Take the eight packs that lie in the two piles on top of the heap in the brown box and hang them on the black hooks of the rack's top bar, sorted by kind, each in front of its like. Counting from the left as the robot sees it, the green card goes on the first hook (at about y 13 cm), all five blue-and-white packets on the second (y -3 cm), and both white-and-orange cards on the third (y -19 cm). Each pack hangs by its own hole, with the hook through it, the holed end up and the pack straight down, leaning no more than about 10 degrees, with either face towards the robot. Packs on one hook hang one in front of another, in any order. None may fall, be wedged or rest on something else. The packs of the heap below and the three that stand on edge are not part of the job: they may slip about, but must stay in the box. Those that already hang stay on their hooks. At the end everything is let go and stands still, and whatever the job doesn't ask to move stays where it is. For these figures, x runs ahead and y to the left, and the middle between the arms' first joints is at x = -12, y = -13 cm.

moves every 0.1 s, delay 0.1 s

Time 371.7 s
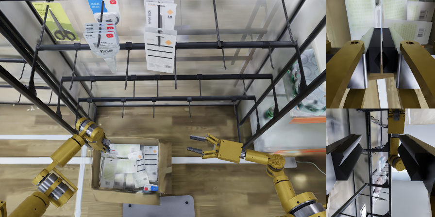C570 R531822331406520527472498404044e632788241 L425889338510599491488493401002e388777286

L500501492
L498502492
L497502493
L498498495
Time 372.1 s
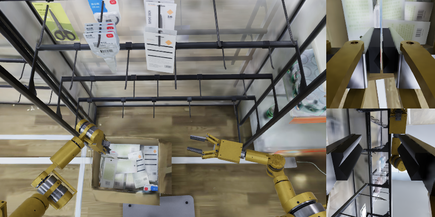C570 R531822331406520527472498404044e632788241 L425889336510599492487493401002e387778284

L499495496
L500493496
L500491496
L499490494
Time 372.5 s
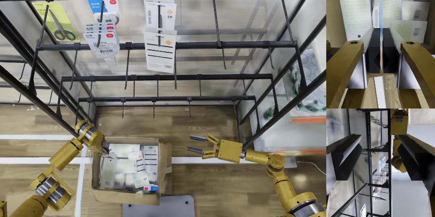C570 R531822331406520527472498404044e632788241 L424886334510599491487493401002e385779283

L498490493
L498489490502500500498
L498488487504500500498
L497486480505500499498
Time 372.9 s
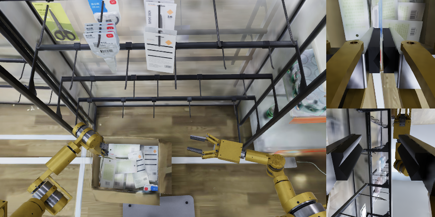C570 R531822331406520527472498404044e632788241 L424880330510599495488497401002e380783275

L496484476505500499498
L496484473504500500498
L497483472505500500498
L498483477502500500498
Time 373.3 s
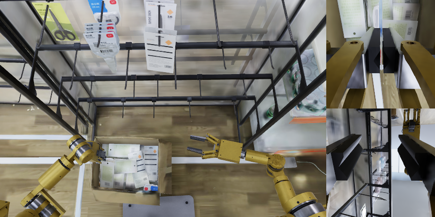C570 R531822331406520527472498404044e632788241 L422873320511599502488503401002e375787266

L497484481498500500499
L499484491497499500499
L499485496496499500499
L500487497496499500499
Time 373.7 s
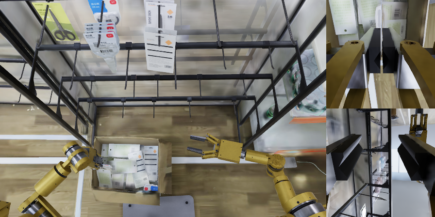C570 R531822331406520527472498404044e632788241 L420868315509600497489498401002e374788264

L500488497496499501499
L500489496495499501499
L500490496495499500499
L498493494496499500499
